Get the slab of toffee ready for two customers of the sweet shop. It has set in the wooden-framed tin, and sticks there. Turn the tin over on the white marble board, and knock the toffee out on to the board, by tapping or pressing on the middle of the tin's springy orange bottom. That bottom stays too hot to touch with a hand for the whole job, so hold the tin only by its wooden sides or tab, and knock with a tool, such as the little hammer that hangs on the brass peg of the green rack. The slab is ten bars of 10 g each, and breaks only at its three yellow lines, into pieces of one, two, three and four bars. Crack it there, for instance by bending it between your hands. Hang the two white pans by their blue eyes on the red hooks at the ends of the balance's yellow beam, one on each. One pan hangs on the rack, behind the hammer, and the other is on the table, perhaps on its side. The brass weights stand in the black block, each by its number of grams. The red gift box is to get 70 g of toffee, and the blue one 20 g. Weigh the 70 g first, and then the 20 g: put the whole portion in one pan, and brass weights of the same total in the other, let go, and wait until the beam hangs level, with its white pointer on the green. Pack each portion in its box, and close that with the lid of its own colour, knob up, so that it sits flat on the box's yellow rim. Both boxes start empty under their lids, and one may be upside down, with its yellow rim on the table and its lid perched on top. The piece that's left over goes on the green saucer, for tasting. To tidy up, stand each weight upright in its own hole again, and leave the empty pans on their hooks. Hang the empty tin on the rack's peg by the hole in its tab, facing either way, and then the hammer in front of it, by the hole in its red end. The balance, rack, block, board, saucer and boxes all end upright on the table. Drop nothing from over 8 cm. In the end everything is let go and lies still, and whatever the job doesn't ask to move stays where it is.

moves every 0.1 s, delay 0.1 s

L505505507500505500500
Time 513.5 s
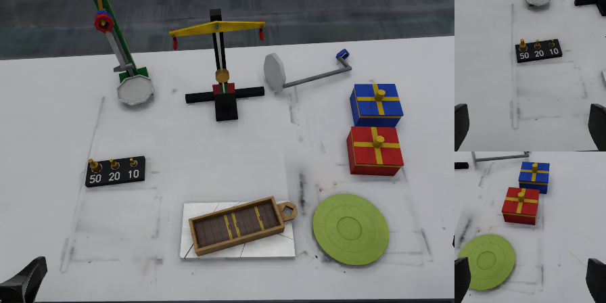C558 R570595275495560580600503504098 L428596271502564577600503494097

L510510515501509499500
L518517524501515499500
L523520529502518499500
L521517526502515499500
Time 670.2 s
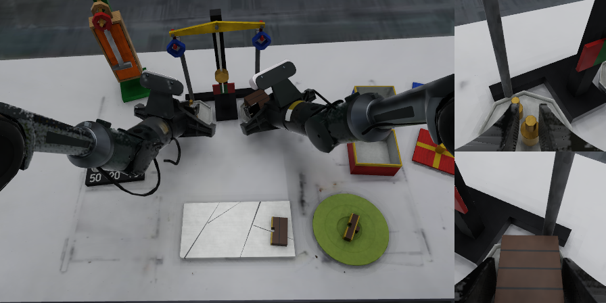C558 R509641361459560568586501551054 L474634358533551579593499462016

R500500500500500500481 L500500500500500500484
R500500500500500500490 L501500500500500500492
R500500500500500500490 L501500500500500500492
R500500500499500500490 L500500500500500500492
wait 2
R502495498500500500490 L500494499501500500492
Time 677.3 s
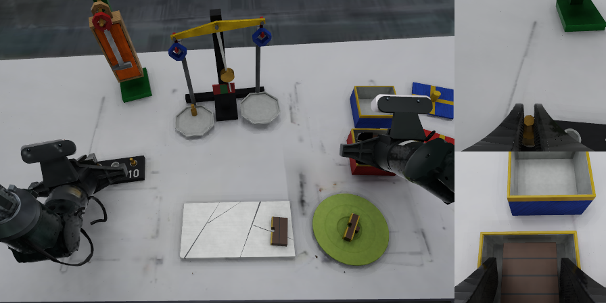C558 R562639332505577563600501491051 L425636330484552584598499519008

R499502498 L500497501
R500502498 L500497501
R500495498501500501500 L500497501
R500489498503500501500 L500497501
R500478498506500502500 L500497501
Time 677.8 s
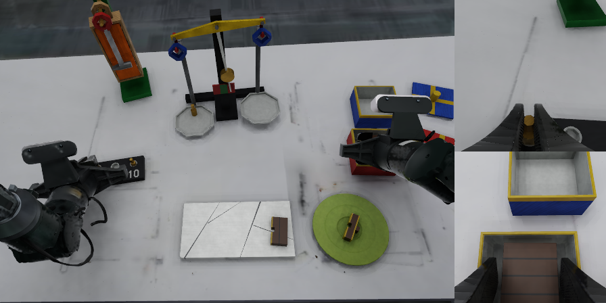C558 R562639332504577564600501492051 L425637329484553583598499519008

R500468498509500503500 L500497501
R493468494510493502516 L500497501
R485473489509486500516 L500498501
R477482484508480498509 L500498501
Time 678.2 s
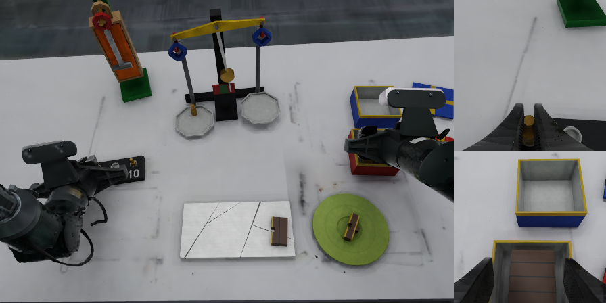C558 R561631331500571570600503496062 L425637329484553583598499519008

R473487481507478497500 L500498501
R471492478506477498500 L500498501
R470495477506477498500 L500498501
R470498476506476499500
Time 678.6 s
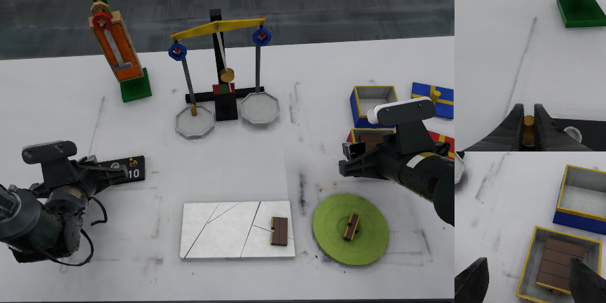C558 R553628324484568572598500521066 L425637329484553584598499519008

R470498476507476499500
R469498476506476500500
R469499475506476501500
R470499475505475502500
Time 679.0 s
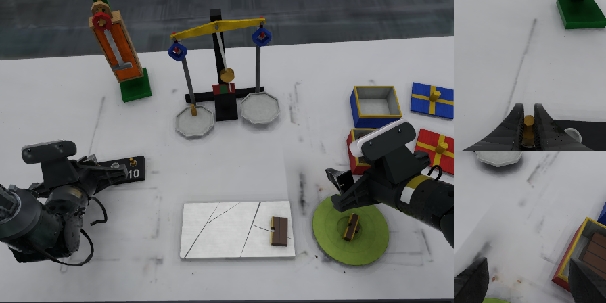C558 R544630316467566567588496547066 L425637330484552584598499519008

R471500475504475502500
R472502475502475502500
R475504475501475502500
R477504475500476503500
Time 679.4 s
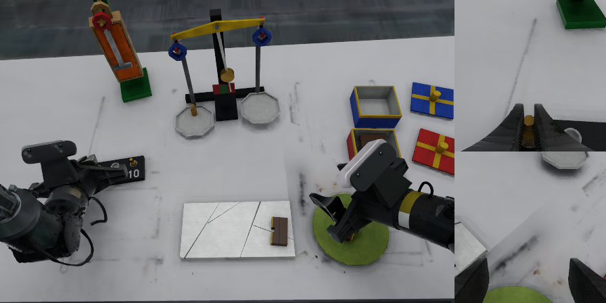C558 R535632308449565557571494570066 L425637330484552584598499519008

R477504474500475503500
R478503475499475503500
R480502478499476503500
R486499487500484503500
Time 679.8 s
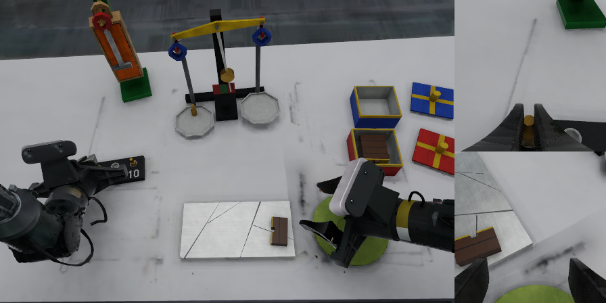C558 R528634299434565539548496588066 L425637330484552584598499519008

R487499490500486503500
R488499491500487503500
R489499492500487503500
R492498494500490503500
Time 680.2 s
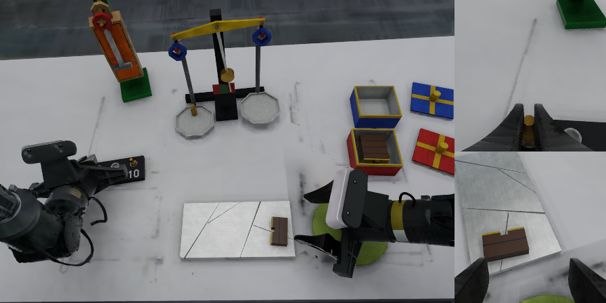C558 R524636295428565525531498595066 L425637330484552584598499519008

R492498496500491503500
R492498497500491503500
R492499497499491503500
R492499497499491503500
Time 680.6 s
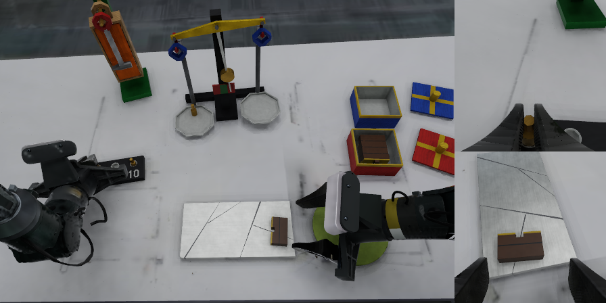C558 R522637293425564516520499598066 L425637330484552584598499519008

R492499497499491503500
R494497499500495502500
R496496500500498502500
R497496501
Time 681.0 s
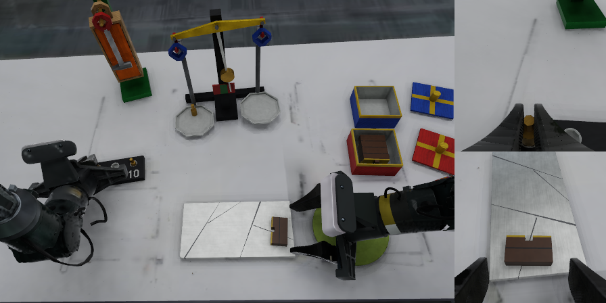C558 R520638292424564509511500599066 L425637330484552584598499519008

R498496501
R498496501
R498496501
R498496501
R498497501
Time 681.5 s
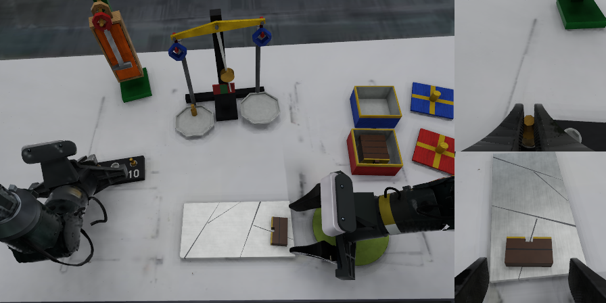C558 R520637292423563509511500599066 L425637330484552584598499519008

R499498501
R499498501
hold
hold
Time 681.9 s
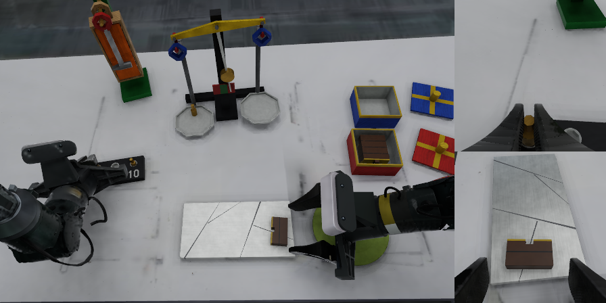C558 R520637292423563509511500599066 L425637330484552584598499519008

R490506502500499501500 L500500500500500500518
R480514502 L500500500500500500518
R480515503 L500500500500500500514
R484513504
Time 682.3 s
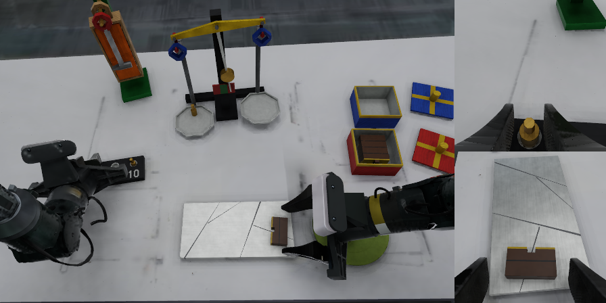C558 R516639292422562507510501599066 L425636330484552584598499519024

R492507503 L502490489
R496504501 L505480478
R499503500500500500487 L517479483499507500500
R499503500500500500487 L527485491498512501500
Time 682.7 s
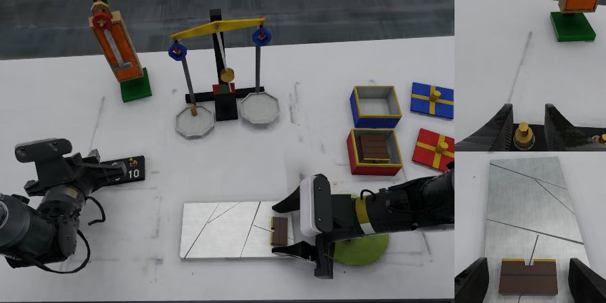C558 R513641293422562508511501599064 L426630328486549586599498517025

R500503500500500500492 L524493499497511501500
R500502500 L528497508497512501500
L533499517498513500500
L538499523499514500500
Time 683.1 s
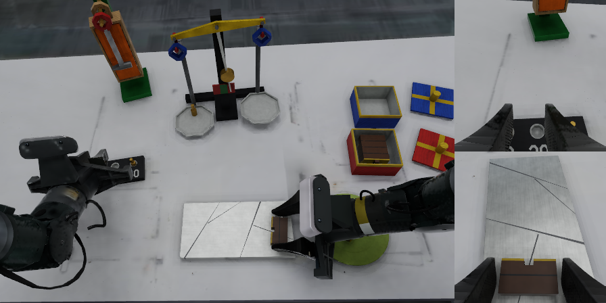C558 R513641293422562508511501599054 L434627327495550586600499506025

R500501499500499500482 L540501525499514500500
R500500499500499500482 L540505525498513500500
R500500500500500500490 L539507525497513501500
R500500500500500500490 L539508525497513501500
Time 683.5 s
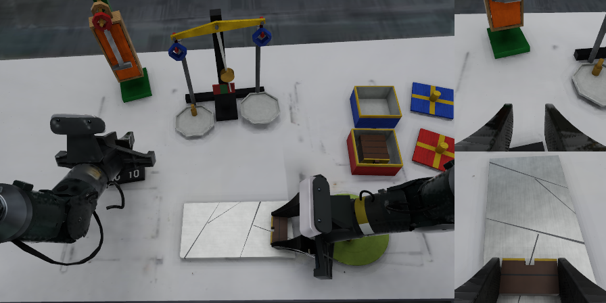C558 R513642293422562508511501599046 L446625336508548587600498491025

R500500500500500500490 L539508525497513501500
L538509525497512501500
R500494500 L538509525497512501500
R500487500 L538510526498513501500
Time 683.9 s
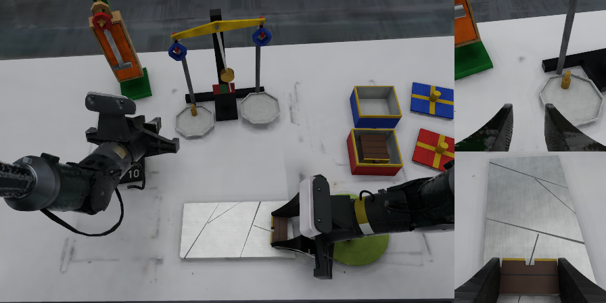C558 R513642293422562508511501599046 L458626345520549585597499478025

R500485500 L532510521498511501500
R499486511501506500490 L528510518498510501500
R499487521501512500490 L525511517497509502500
R498491534502517500490 L518510512497507501500
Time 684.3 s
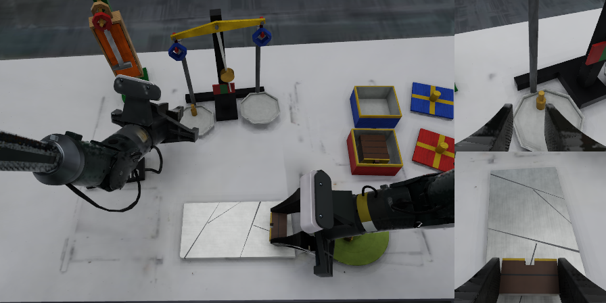C558 R512637294421561510513501599046 L468628353530549582594500466025

R497494544501520500490 L510508506497504501500
R498497539501517499490 L504507501497501501500
R499498539501517499490 L501506500
R499499541500517499490 L501506501
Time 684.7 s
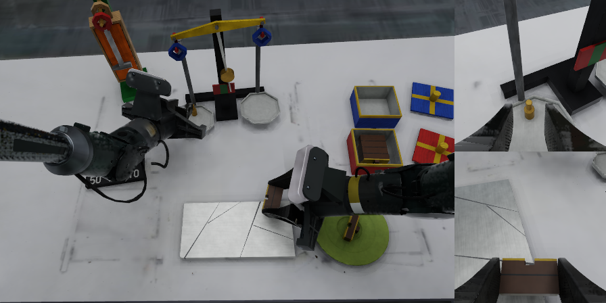C558 R511635306424560525530498595046 L471629355533550580592500461025

R499499539500516500490 L501505501
R499497541500517500490 L501504501
R499497543500517500490 L500503500
R499496542500516500490
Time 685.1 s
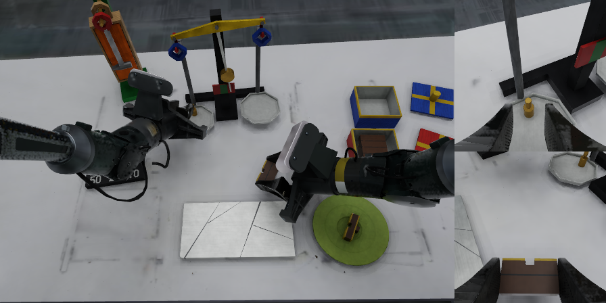C558 R510634318429559538546498589046 L471630355533551579592500461025

R499496543500516500490
R499496543500517500490
R500496543500517500490
R501496544500517500490
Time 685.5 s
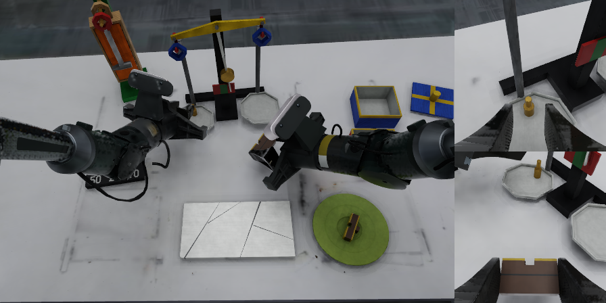C558 R508633333436558551561497579046 L471630355533552579592500462025

R501496544499517500490
R500497542499516500490
R501498538498515501490
R502500533498513501490
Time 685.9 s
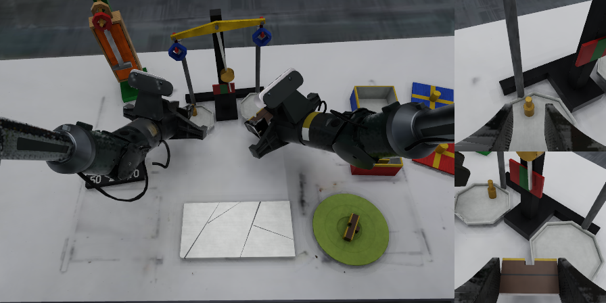C558 R508632347446557562574497567046 L471630355533552579592500462025

R502501527498511501490
R501501522498509500490
R501501516498507500490
R501503512498506500490
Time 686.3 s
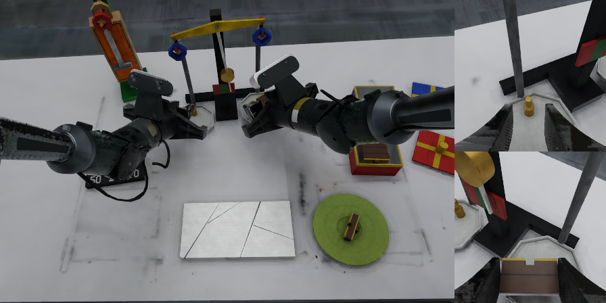C558 R508632356453558567581499558046 L471630355533552579592500462025

R501504509498505500490
R501505508498504500490
R501505508498504500490
R501504508499504501490
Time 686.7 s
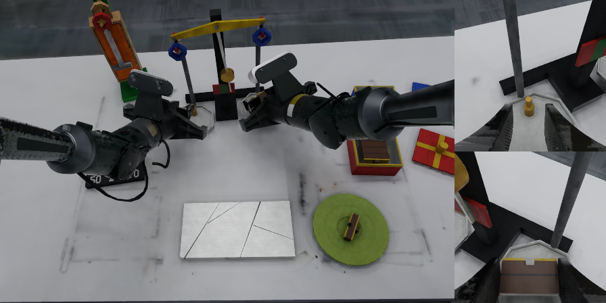C558 R508634359456559568584500554046 L471630355533552579592500462025

R501504508499504501490
R500503506499503500490
R500500504
R499498502
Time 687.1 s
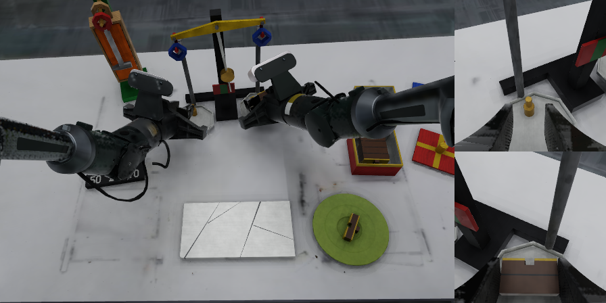C558 R509636361459559569586501551046 L471630355533552579592500462025

R500498500
hold
hold
hold
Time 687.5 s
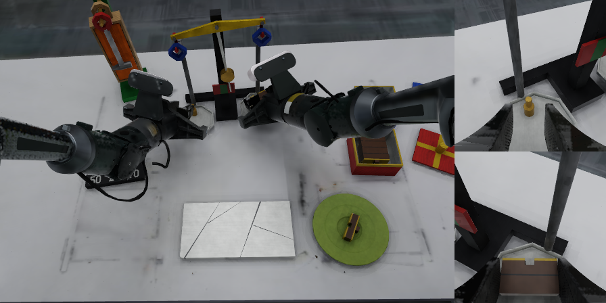C558 R509636362459559569586501550046 L471630355533552579592500462025

R499498500
R499497500
R500497501
R500498501
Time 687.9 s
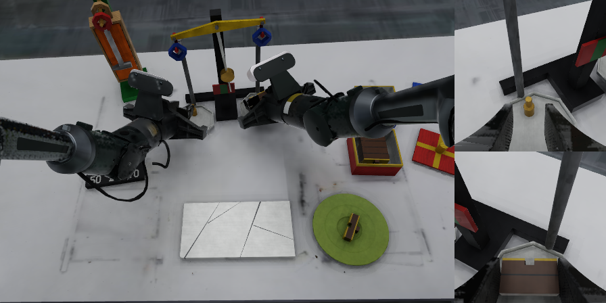C558 R508636361459560569586501550046 L471630355533552579592500462025

R500498501
R502503501499500500490
R504508501498501498490
R503512501
R502516501
R502515500
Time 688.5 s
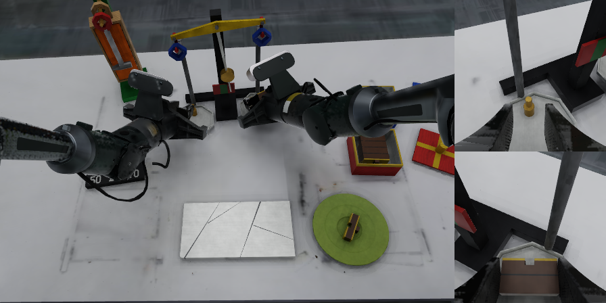C558 R509637362460561569587500550046 L471630355533552579592500462025

R502512500
R501506501
R501504501
R501504501500500501514
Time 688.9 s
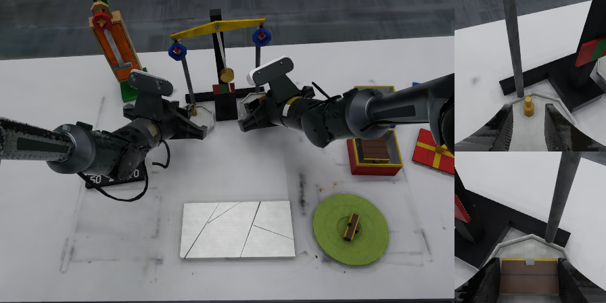C558 R509639361461562568587500550046 L471630355533552579592500462025

R501504501500500500513
R501504500500500500509
R501503500
R501502500
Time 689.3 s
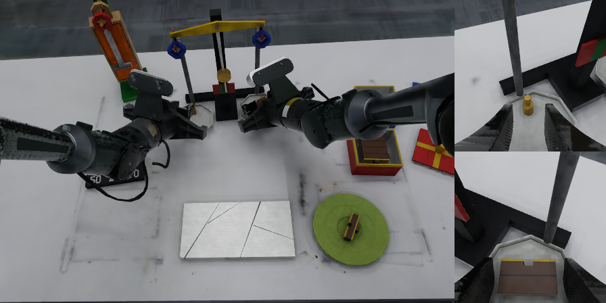C558 R509640362460562568587500550057 L471630355533552579592500462025

hold
R504495495
R507489489
R511482482499500500514
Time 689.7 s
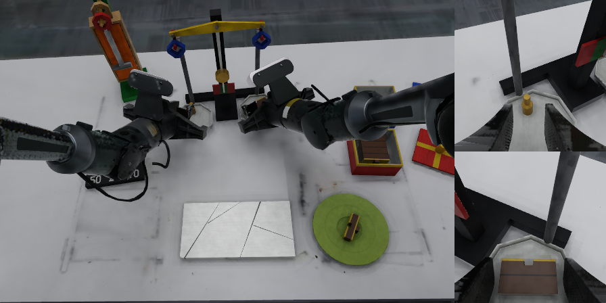C558 R509640361460562568587500550057 L471630355533552579592500462025

R513477479500500500514
R510483485500500500508
R506492491
R503497496
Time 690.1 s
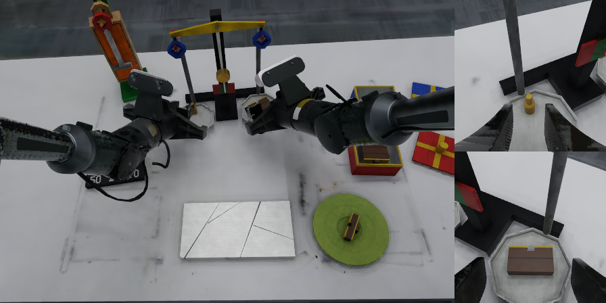C558 R512634356460561569587500550071 L471630355533552579592500462025

R502499497
R502498498
R502498498
R501499498
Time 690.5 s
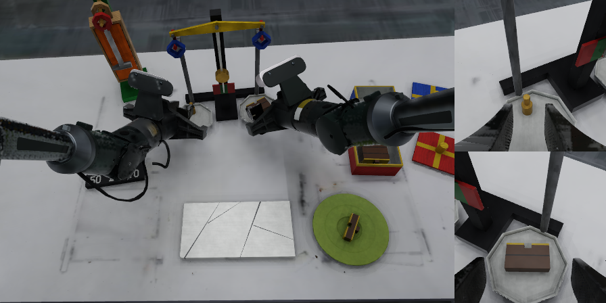C558 R512634356460561568586500550071 L471630355533552579592500462025

hold
hold
hold
hold
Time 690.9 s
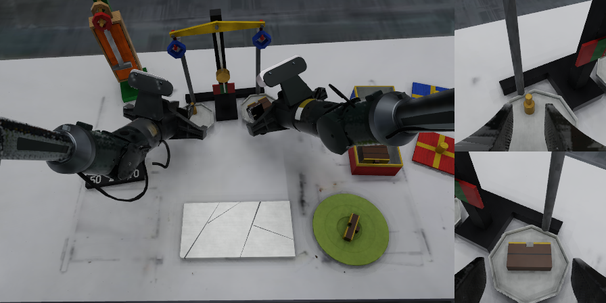C558 R513634355460562568586500550071 L471630355533552579592500462025

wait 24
R497504504498500499500 L501506506505500498500
R494507509496500498500 L502513512509500496500
R491511513495500497500 L506513518509500496500
R490515514494500497500 L508509521506500497500
R491515512494500497500 L508503520504500498500
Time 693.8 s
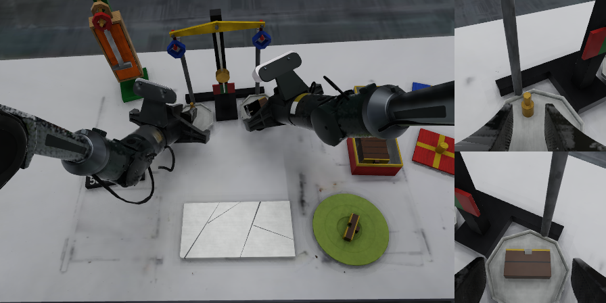C558 R511635358462564566587500550071 L472635358534547581592500461025

R492514510495500497500 L506501517503500498500
R494512506497500498482 L503500510
R496512503498499499482 L501499505
R497509501499499499490 L501497502501500500488
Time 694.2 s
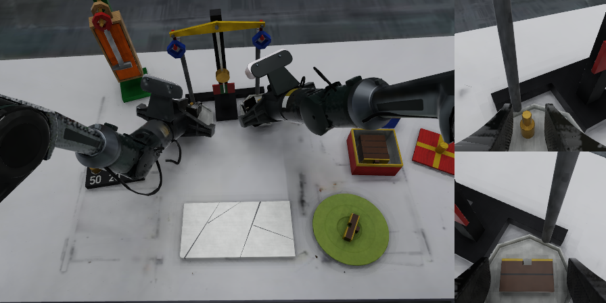C558 R509639361464568563587501549059 L474637362535545582592500461025

R497506501 L501496502501500499488
R498503501 L501497502501500500493
R498502501 L500498501
R498503501
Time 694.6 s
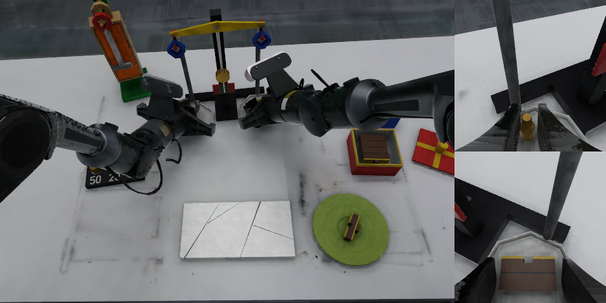C558 R509640361464569563587501550054 L474637363535544583592500461014

R498503501
R498502501
R498501501
R499500501500500500481 L500499500500500500486
R499500500500500500481 L500499500500500500486
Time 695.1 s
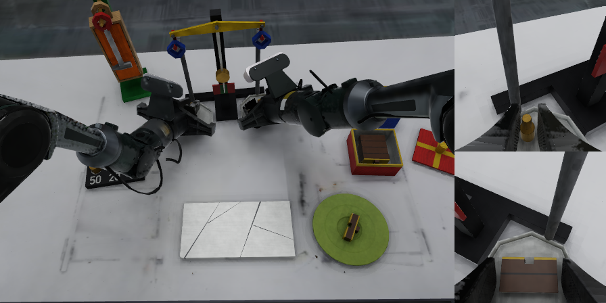C558 R509641361464569562587500550050 L474637363535544583592500461011

R500500500500500500490 L500499500500500500494
R500500500500500500490 L500499500500500500494
R500500500500500500490 L500499500500500500494
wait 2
R501494498 L500494500501500499494
R502489497501500501490 L499489500
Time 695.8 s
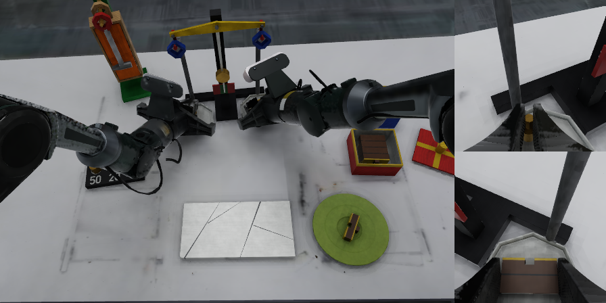C558 R509641361464569562587500550046 L474636363535544583592500461007

R503484495 L498486498502500499494
R504480494502500502490 L498487495
R512480493500502501490 L496490492
R520482493498504500490 L495492491500500500494
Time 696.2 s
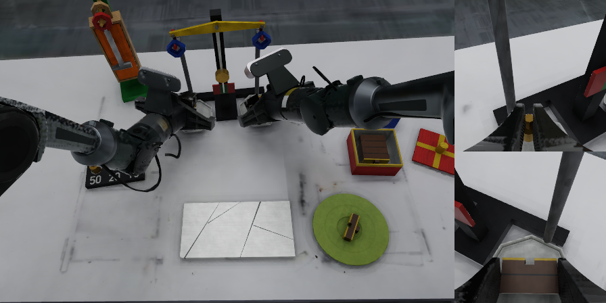C558 R509636360463568563587501550046 L475631363536541584592500461007

R531484494495507499490 L491494489500497500494
R542486498493510498490 L487496487499494499494
R539489499493509498490 L487496489500494499494
R540492499493510498490 L483496486500492498494
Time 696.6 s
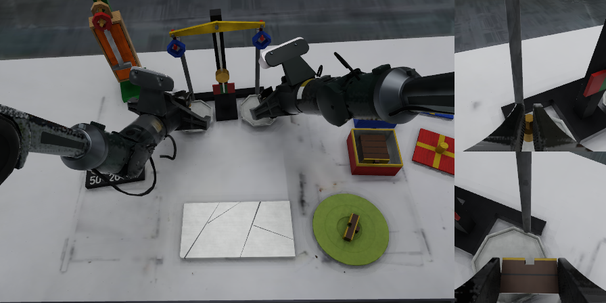C558 R518631359468571563589501545046 L472628361533540586594499465007

R542493499493510498490 L480496483501491498494
R546493499493511498490 L477497480501490498494
R549493499492512497490 L472497477501488498494
R549494498492513498490 L469497475501487498494
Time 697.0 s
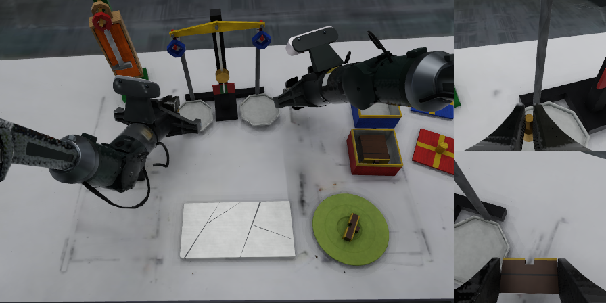C558 R530629359476576560594502535046 L465626356524539589597496475007

R549494499492513498490 L467498474501487498494
R548494500493512498490 L466499473501486498494
R548493501494512498490 L465499472501486499494
R548494501494513498490 L465499472501486498494
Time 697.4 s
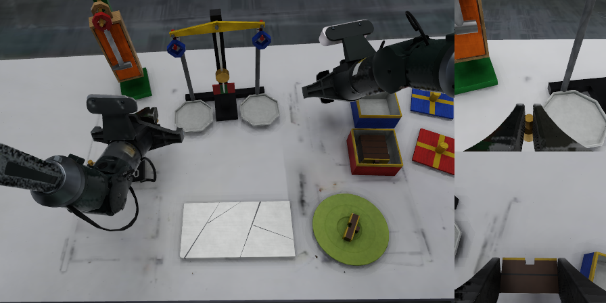C558 R546628359486582555598502521046 L455625348512537592599494490007

R547495500493514499490 L464501471501485498494
R547497500492514499490 L464502470500485498494
R542497499493513499490 L467502473500486498494
R536502499493512499490 L469504475500485498494
